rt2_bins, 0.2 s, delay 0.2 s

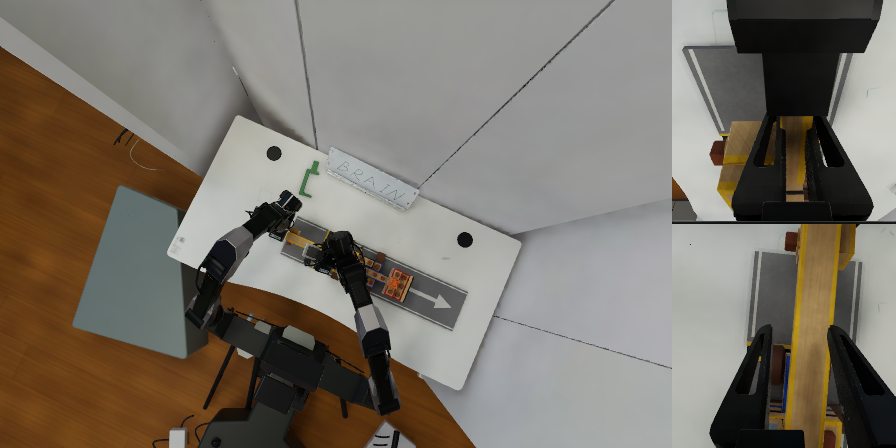R 339 77 167, -3 66 -75, 100 8 3, 40. L 378 204 92, 1 -12 -99, 100 -1 1, 16. Camera 330 -4 1430, 10 4 -99, 41 -91 0

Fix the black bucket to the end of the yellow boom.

0 120 111 128 117 117 149 152 128 127 124 101 128 128 255
